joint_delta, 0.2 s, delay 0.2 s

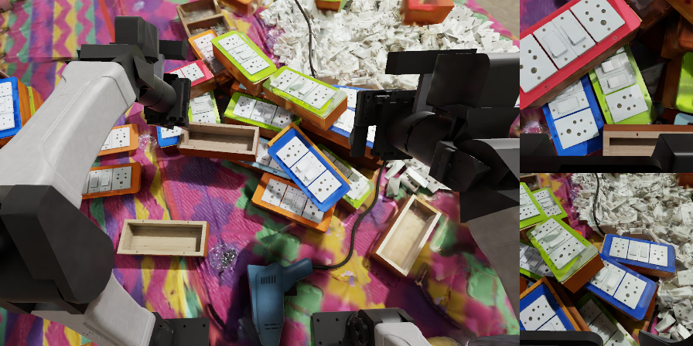R joints 0 72 70 -42 0 -1, 332 -208 219, 72 0 -69, 1 -100 1, 72. L joints -2 114 98 -50 5 4, 439 178 109, 40 -10 -91, -14 -99 4, 35. Camera 114 7 613, 37 -2 -93, -3 -100 1

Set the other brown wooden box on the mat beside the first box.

L501549507493502505499
